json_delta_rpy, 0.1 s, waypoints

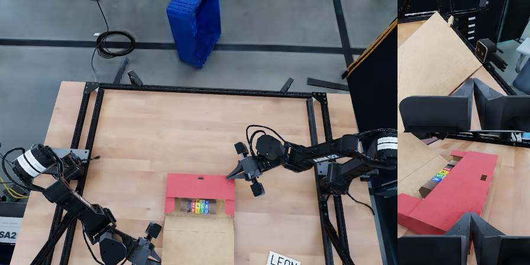R -1 -99 67, -31 83 -46, 93 36 1, 0. L -282 108 72, -36 -84 -42, -92 39 0, 0. Camera -224 7 992, 38 1 -92, 5 -100 1

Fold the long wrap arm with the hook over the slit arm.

{"right": {"position": {"x": 0.1, "y": -1.2, "z": -3.8}, "rotation": {"roll": -2.7, "pitch": -0.4, "yaw": -1.0}}, "left": {"position": {"x": 8.2, "y": -1.5, "z": 15.0}, "rotation": {"roll": 0.2, "pitch": -0.3, "yaw": 2.6}}}
